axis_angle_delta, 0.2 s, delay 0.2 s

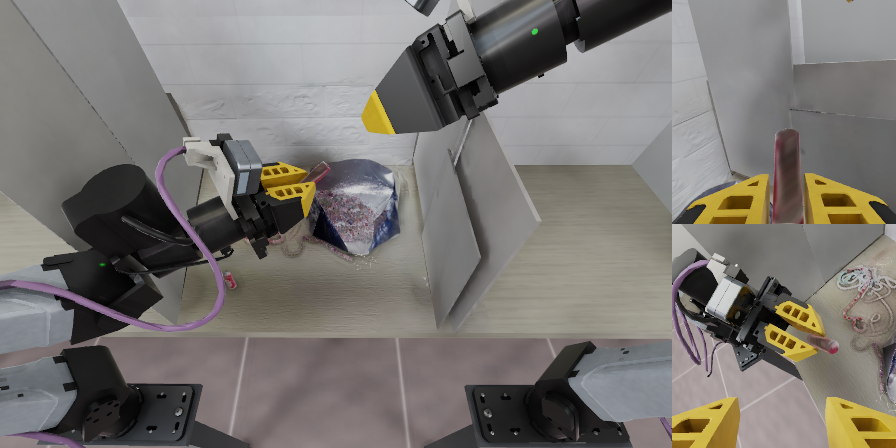R 178 -49 382, 12 79 -60, 83 -41 -38, 39. L 206 35 268, 49 -87 10, -86 -50 -9, 13. Camera -81 -9 549, 62 1 -78, 0 -100 -1

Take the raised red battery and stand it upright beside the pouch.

right position: -0.2 2.8 -1.7; rotation: 0.09 0.45 0.89 4.7; gripper: 3.9
left position: -3.8 0.4 3.7; rotation: -0.44 -0.78 -0.45 14.8; gripper: 0.0
